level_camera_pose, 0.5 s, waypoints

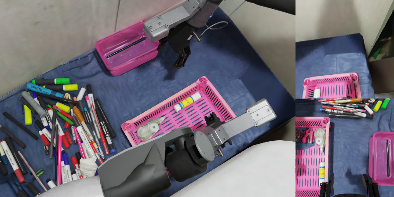R 55 722 394, -37 91 -21, -50 0 86, 62. L 198 756 210, 46 77 44, 50 19 -85, 2. Camera 900, 0 94 35, 100 0 0
R514681349463591479450500586062 L550689303546577544550519415002

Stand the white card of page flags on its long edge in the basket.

L551701301546578543552516416000
